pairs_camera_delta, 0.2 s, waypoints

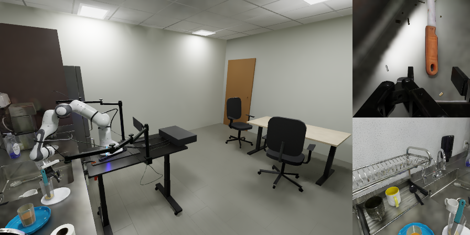R -1052 575 1419, 53 85 -1, -43 25 -87, 56. Camera 984, 0 -97 -26

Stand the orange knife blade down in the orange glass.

position x=+2 y=-1 z=-10 rotation rx=-1.2 ry=+0.9 rz=+0.1 grip=-1
